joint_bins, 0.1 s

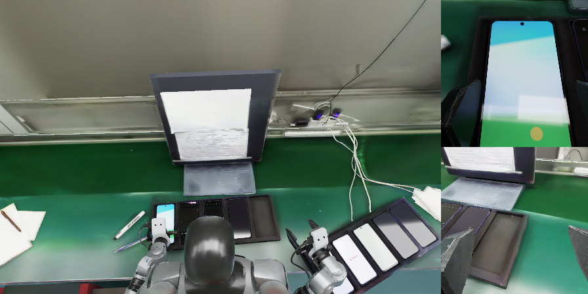R joints 16 -15 -70 -39 24 47 80, 168 -276 171, 88 39 -26, 39 -92 -7, 80. L joints 25 42 5 -45 -53 36 32, 224 212 36, 81 6 -58, 7 -100 1, 80. Camera -113 -19 1086, 56 1 -83, -1 -100 -2

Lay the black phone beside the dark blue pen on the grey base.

128 128 128 128 128 128 128 255 128 130 126 130 128 125 128 255
